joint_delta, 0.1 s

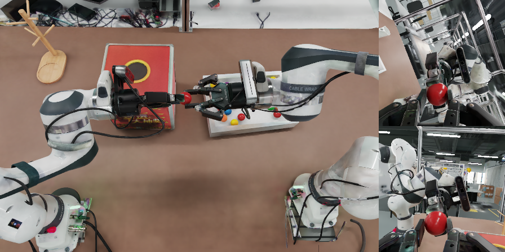R joints 58 -28 -5 -150 125 135 -144, 239 -12 472, 0 100 -2, 99 0 10, 35. L joints -29 -29 -22 -150 -128 124 61, 237 12 476, 1 -100 0, -35 0 94, 34. Camera -73 23 1027, 38 -5 -92, -9 -100 2

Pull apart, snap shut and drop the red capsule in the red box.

R495471507485513543505465 L499459497482495549478466
